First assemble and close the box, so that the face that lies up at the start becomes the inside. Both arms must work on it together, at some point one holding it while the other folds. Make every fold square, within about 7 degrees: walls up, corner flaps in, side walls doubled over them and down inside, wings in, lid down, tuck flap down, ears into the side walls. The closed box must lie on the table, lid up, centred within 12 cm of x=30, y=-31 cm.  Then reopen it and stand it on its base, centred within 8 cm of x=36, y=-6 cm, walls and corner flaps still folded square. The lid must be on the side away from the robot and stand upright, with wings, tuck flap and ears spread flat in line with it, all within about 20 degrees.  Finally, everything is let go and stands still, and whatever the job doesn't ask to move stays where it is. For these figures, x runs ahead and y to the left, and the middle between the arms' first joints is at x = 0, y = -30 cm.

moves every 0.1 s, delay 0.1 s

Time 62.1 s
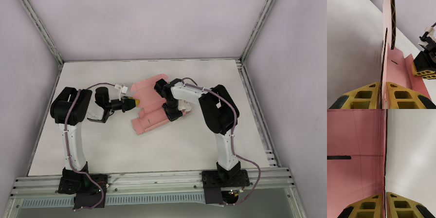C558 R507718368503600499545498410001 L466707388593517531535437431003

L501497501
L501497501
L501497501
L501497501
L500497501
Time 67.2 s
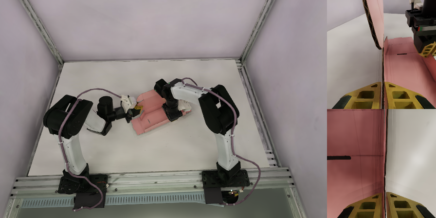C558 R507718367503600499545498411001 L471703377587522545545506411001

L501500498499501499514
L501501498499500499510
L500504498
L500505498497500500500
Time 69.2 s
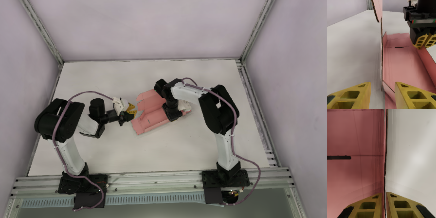C558 R507718367503600499545498411001 L462703373586523545546502411019

L486514501498502504500
L494514503498503504485
L499515505499503504485
L499515507499502504500
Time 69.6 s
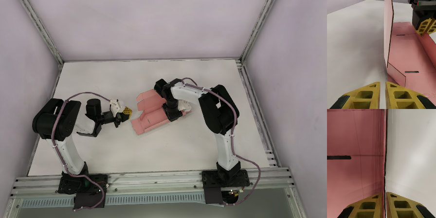C558 R507718367503600499545498411001 L457708372586529543545499411002

L499515506499501503500
L499511506499500503500
L499509507
L499508508501500503500
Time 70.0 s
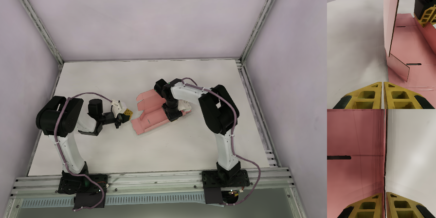C558 R507718367503600499545498411001 L457713372586532540544497410000

L499509508
L499509508501500503500
L499506507
L499503507
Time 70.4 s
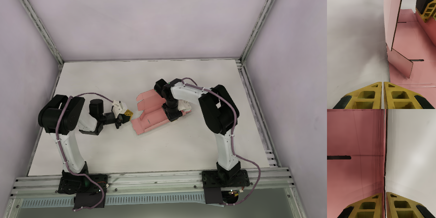C558 R507718367503600499545498411001 L458715373585534539543496410000

L499501507
L499501506
L499501506
L499501505
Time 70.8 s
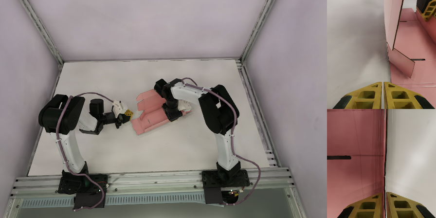C558 R507718367503600499545498411001 L458716373585534539543497410000

L499502504
L499502503
L499501502
hold
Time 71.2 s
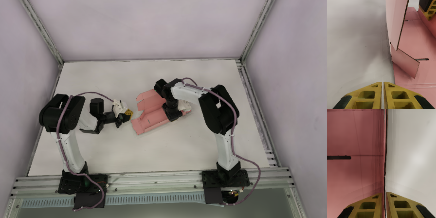C558 R507718367503600499545498411001 L457716374585535540543498410000

hold
hold
L509500505
L518502509
L524503505
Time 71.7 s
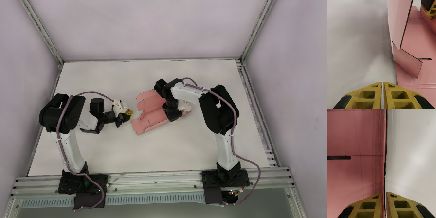C558 R507718367503600499545498411001 L458716375584535540544499410000

L527502497
L523498488
L520495483501498498500
L520496480500497498500
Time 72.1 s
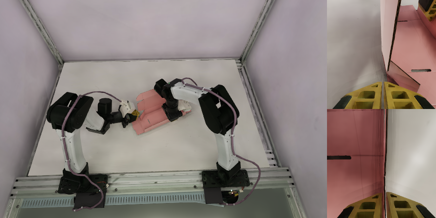C558 R507718367503600499545498411001 L466718374585537538542499409000

L522495482501497498500
L522492492502497498500
L518491499502497497500
L510492502502496497500
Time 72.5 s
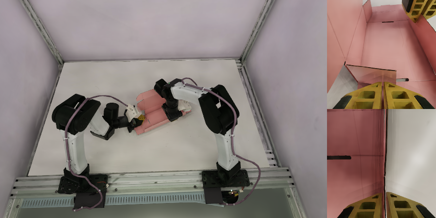C558 R507718367503600499545498411001 L473719368585538537541498409000

L505493504502497497500
L490493495502498497500
L477492485502498498500
L479492484502499498500
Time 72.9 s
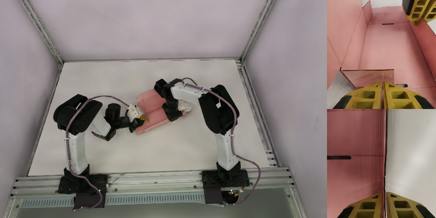C558 R507718367503600499545498411001 L474720368584538539544497410000

L482487477503501497500
L487483469505502496500
L495483458505503496500
L502483455506503496500
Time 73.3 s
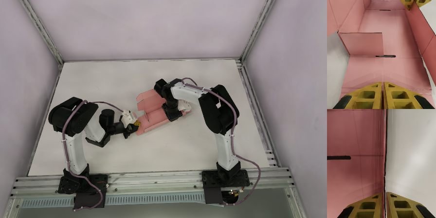C558 R507718367502600499545498411001 L467721360582541540546495411000

L506481471507502495500
L515482474507501495500
L521482477507499495500
L517484481505498496500
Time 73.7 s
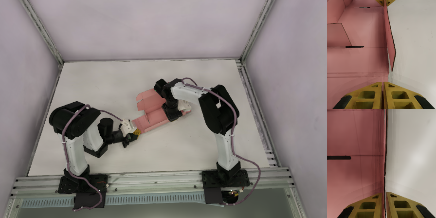C558 R507718367502600499545498411001 L469720348584540537542497409000

L516488500503497496500
L516490520503494496500
L511490532503495496500
L503493535501497497500
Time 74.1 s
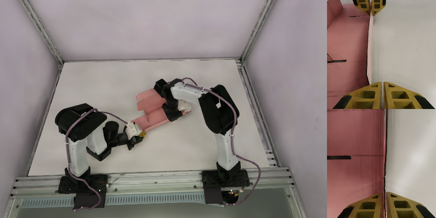C558 R507718367502600499545498411001 L476718348585537538542499409000

L498497535
L498501534
L504502519497502500500
L507504506497504500500
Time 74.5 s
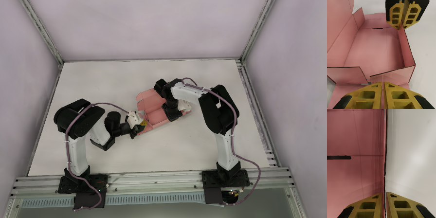C558 R507718367502600499545498411001 L476716362583534544547501412000

L507504498497504500500
L508503498498504499500
L507500498499503499500
L505498497500503499500
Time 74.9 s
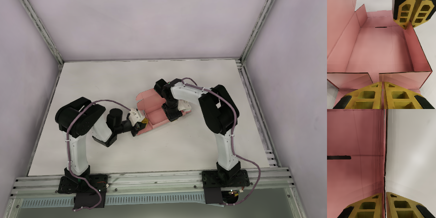C558 R507718367502600499545498411001 L477718364583536543546499411000

L490497491500503499500
L476495487500503498500
L475494485500503498500
L469490484502503498500
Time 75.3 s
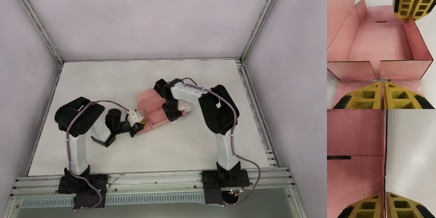C558 R507718367502600499545498411001 L473720363582539542547497412000

L469483483504505497500
L474484484504505497500
L472487482503505497500
L471489478502506497500
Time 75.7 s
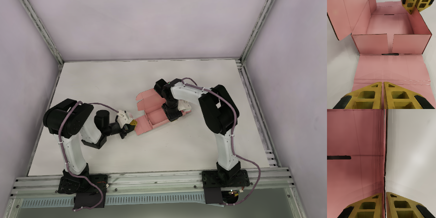C558 R507718367502600499545498411001 L463718361581538544548498412000

L474491479501505497500
R500494499502500494499 L487491482501506497500
R498487499505500489499 L500493484501507497500
R497482498507500484499 L503494485500506498500
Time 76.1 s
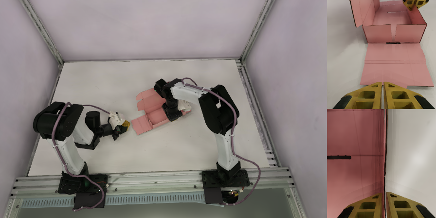C558 R507717368504600500545499411001 L455717359582537544548499412000

R498481495507500481499 L502494488501505498500
R503484493506502478499 L502493489501504498500
R507486492505503476499 L502493490501503498500
R508485492506503476499 L501494493501502498500
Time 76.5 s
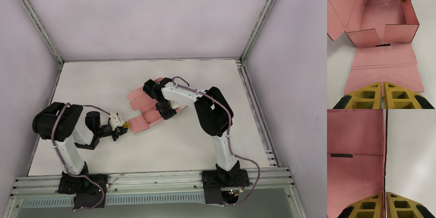C558 R502711368516598510546502411001 L455717357583537542545498411000

R508484491506503476499 L500496496
R511488492504502481499 L500499498
R514492494502502486499
R519499496497502495499
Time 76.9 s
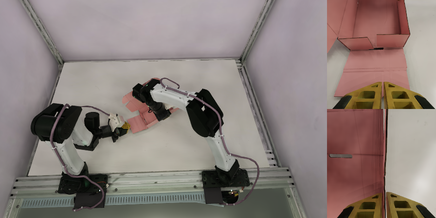C558 R500708367531594517545501411001 L456716355584536540544498410000

R519503498494501502499 L500499502
R519509499492500508499 L500498502
R517511499491499514499 L500498502
R508507500492498519499 L500499502
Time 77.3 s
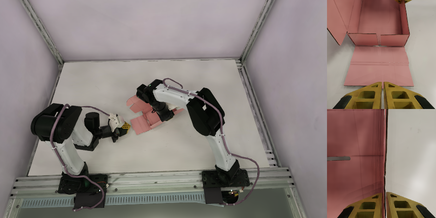C558 R505711367531594511542497410001 L456716355584536540544498410000

R504506500493497519499 L500499502
R497503500495497516499
R495502500496496515499
R495501499496496514499
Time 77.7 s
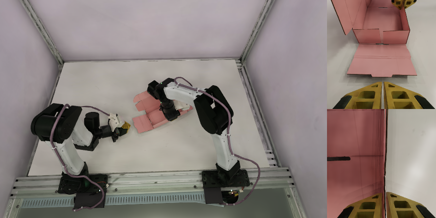C558 R508715368518598503542495409001 L456715355585535540544499410000

R497501498496497514499
R498500499496497513499
R497499498498497510499
R497499498499497508499
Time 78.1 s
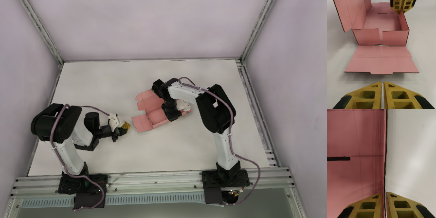C558 R508718368509600499543495410001 L456715355585535541544499410000

R497497497500498506499
R498496497500498505499
R498495497501498504499
R499494497501498503499
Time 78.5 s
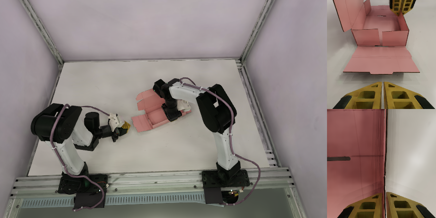C558 R507719368506600498544496410001 L456715355585535541544499410000

R500494497500499503499
R500494497500499503499
R499494498
R500494499
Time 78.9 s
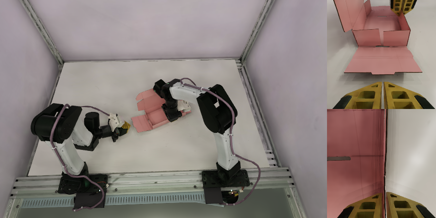C558 R507719367504600498544496410001 L456715355585535541544499410000

R500497500
hold
hold
hold
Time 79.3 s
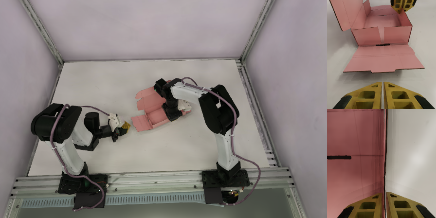C558 R507717367503600499545498411001 L456715355585535541544499410000

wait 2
L502505501498500504500
L504509501496500507500
L506512502495500510500
L508511502495501512500
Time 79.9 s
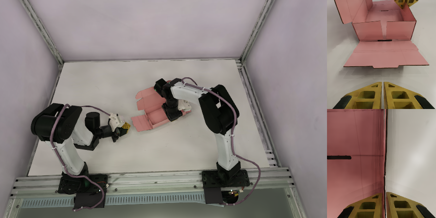C558 R507717367503600499545497411001 L455717356583539541545497411000

L512507504497501510500
L516505506499501507500
L519503508500501504500
L521501510
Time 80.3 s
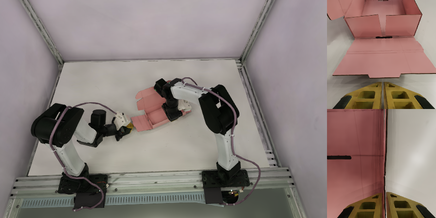C558 R507717367503600499545497411001 L459719357580546539544498410000

L518497510
L515490509
L515486509
L517485508
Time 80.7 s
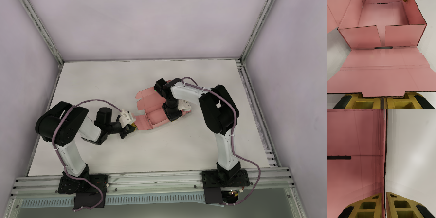C558 R507717367503600499545497411001 L464719360579548538544499410000

L520484509
L521486510
L520490510
L518493510
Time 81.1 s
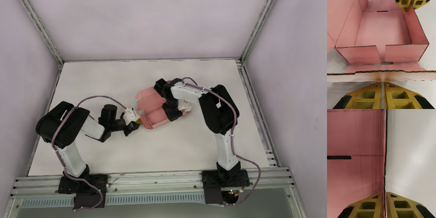C558 R507717367503600498545497411001 L470717362579548538544499410000

L516496508
L514500506
L510501504
L507501502
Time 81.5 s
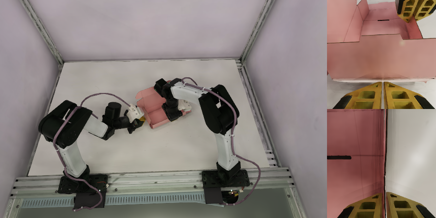C558 R507717367503600498545497411001 L474715365579547539544499410000

L506488502
L508476502
L518471507
L528468512
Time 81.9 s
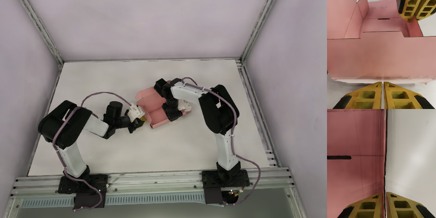C558 R507717367503600498545497411001 L475714365578549538545498411000

L527485511
L520502506
R499500499500499500515 L510510503
R499500499500499500515 L505508502
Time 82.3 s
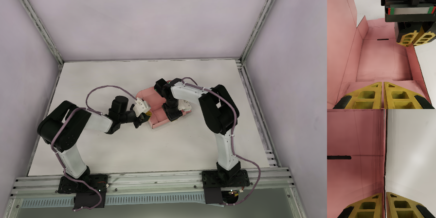C558 R507717368503600499545497411003 L482710368579548538544499410000

R499500499500500500511 L506496504
L506493504
L506493504
L506493504
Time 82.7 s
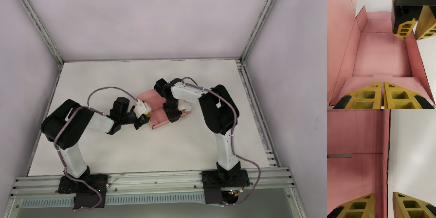C558 R507717367503600498545497411015 L481712368578550537545497411000

R500500500500500500516 L506493503
R500500500500500500516 L504495502
R500500500500500500508 L502497501
L501498501
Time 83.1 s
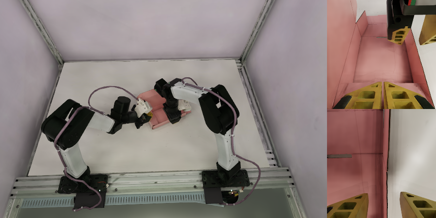C558 R507717367503600498545497411031 L483711369579549538544498410000

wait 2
R500485500 L500492500
R500470500 L500486500
R500455500 L500480500
R502456502498492503500 L498480498494495501514
R506464501496485505500 L496485496487490503507
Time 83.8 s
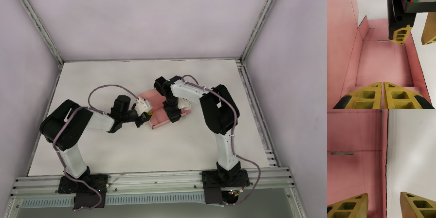C558 R507713368503600498545497411031 L483708370579548539545499411001

R510476497492479506500 L493492493481486505505
R512482497491476506500 L490499492477484506500
R510483498492474509500 L488503491476481507500
R508484498493473510500 L487504491476480508500
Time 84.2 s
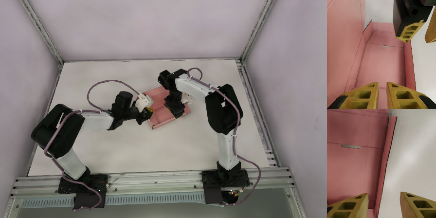C558 R509707368498600492560495420031 L484703370574554541555488417006

R508485498493472511495 L486503490477479509508
R507484499494472513495 L485501491478479509508
R506485500495472514500 L484501491480478509508
R506487499495472514500 L483501490480477509500
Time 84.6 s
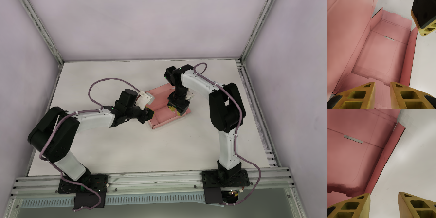C558 R512705369491598484578497437027 L483702369563566541569477432014

R506488498496473515500 L483501489481476510506
R505489498496473516500 L482500490482475510500
R506490498497474517495 L481499490484474511506
R505489499498474517495 L480499490485474512500
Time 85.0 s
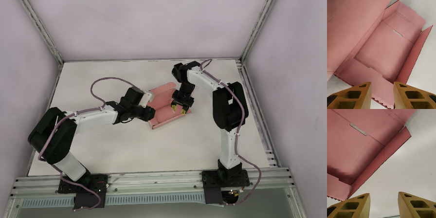C558 R515702369482596478590507458025 L483701367550576542583472452021

R505490499499474518500 L478501490486473512505
R504490500500475519500 L477504490487473513500
R504491499501475520500 L477511490488472515506
R504492499502476520500 L477517491489472516505
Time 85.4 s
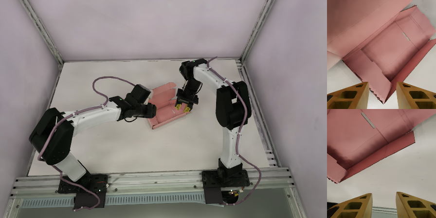C558 R518700369472592473595523479022 L482697367536582544593473475027

R504492499503476520500 L478520493491471517506
R504492499504477521500 L477519495492471517500
R504493498505478521495 L478516497496471517506
R504493497506479522495 L478514497498471517500
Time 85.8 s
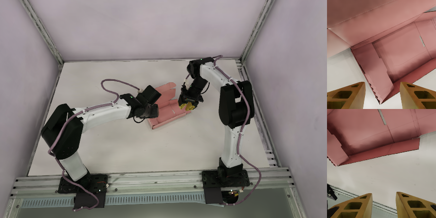C558 R520698370462588471592540501021 L482700367517588545598481501034

R504494496506479522500 L477514496501471518506
R505495493507480522500 L476513496502471518500
R505496492507481521500 L475512497505473518505
R504496492508482521500 L474510497507474518500
